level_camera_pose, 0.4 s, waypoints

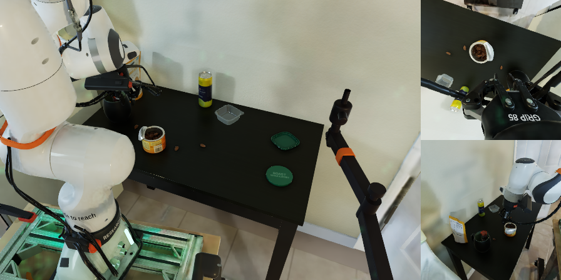R -277 623 899, 9 98 20, -99 6 15, 34. Camera 792, 1 66 75, 100 -1 0
R431656475509598520401506515034

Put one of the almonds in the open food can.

R428675482505593536401502511034
